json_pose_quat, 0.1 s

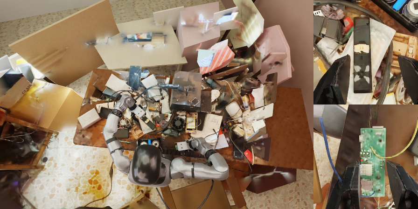R 126 -197 60, -8 37 -93, 98 21 0, 31. L 287 84 121, -39 -46 -80, -77 64 1, 58. Camera 63 -17 1096, 31 1 -95, 6 -100 1
{"right": {"position": [0.126, -0.197, 0.060], "rotation": [0.150, -0.614, -0.765, -0.122], "gripper": 0.031}, "left": {"position": [0.287, 0.084, 0.121], "rotation": [0.289, 0.402, -0.859, 0.131], "gripper": 0.058}}

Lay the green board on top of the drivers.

{"right": {"position": [0.126, -0.163, 0.061], "rotation": [0.152, -0.614, -0.764, -0.125], "gripper": 0.000}, "left": {"rotation": [0.290, 0.401, -0.859, 0.130]}}
